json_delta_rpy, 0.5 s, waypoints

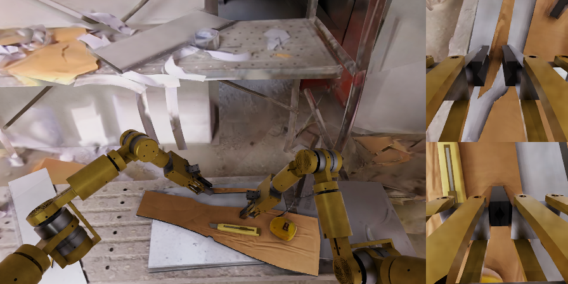R 520 -95 33, 17 36 -92, 97 -24 9, 0. L 606 27 73, 17 -55 -82, -98 -20 -6, 16. Camera -43 3 935, 72 0 -69, -1 -100 -2

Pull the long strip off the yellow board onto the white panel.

{"right": {"position": {"x": -0.5, "y": -0.1, "z": 16.2}, "rotation": {"roll": -0.4, "pitch": 0.6, "yaw": 0.2}}, "left": {"position": {"x": -21.4, "y": 179.6, "z": -0.8}, "rotation": {"roll": -0.8, "pitch": -0.3, "yaw": 27.0}, "grip": 0.13}}
